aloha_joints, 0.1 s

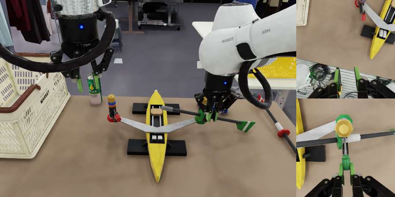R joints 10 -3 12 -126 1 124 17, 485 -210 129, 0 0 -100, 10 -99 0, 16. L joints -31 -19 -4 -116 -1 98 -57, 372 142 308, 0 0 -100, 40 -92 0, 31. Camera -93 -8 585, 83 1 -56, 2 -100 2
[-0.535, -0.336, -0.074, -2.028, -0.014, 1.714, -0.994, 0.35, 0.176, -0.046, 0.206, -2.193, 0.010, 2.160, 0.297, 0.18]

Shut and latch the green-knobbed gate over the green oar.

[-0.535, -0.336, -0.074, -2.028, -0.014, 1.714, -0.994, 0.35, 0.177, -0.044, 0.207, -2.218, 0.014, 2.182, 0.298, 0.00]
